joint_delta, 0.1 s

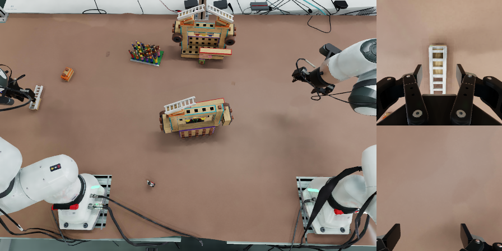R joints -92 66 109 -152 -75 112 95, 419 -410 202, 25 5 -97, -49 -86 -17, 88. L joints 27 18 11 -133 -8 150 -134, 414 841 62, -1 0 -100, 6 100 0, 55. Camera -49 58 1044, 33 1 -95, 1 -100 -1

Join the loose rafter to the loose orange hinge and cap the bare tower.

L502505496501497509503501
